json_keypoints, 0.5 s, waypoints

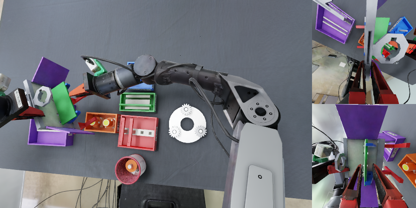R 389 119 220, -25 97 -7, -6 -9 -99, 21. L 324 180 294, -5 -8 -100, 50 -86 4, 12. Camera 297 -210 676, 13 19 -97, 1 -98 -19
{"right": {"points": [419.7, 2.8, 228.1, 390.7, 120.4, 239.8, 388.3, 116.8, 199.3]}, "left": {"points": [330.1, 189.2, 413.6, 332.0, 165.9, 294.9, 316.0, 193.3, 293.5]}}

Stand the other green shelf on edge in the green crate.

{"right": {"points": [408.3, 33.2, 227.2, 376.8, 149.5, 229.1, 375.5, 147.7, 209.3]}, "left": {"points": [330.1, 189.1, 413.6, 329.0, 171.0, 294.6, 319.0, 188.2, 293.7]}}
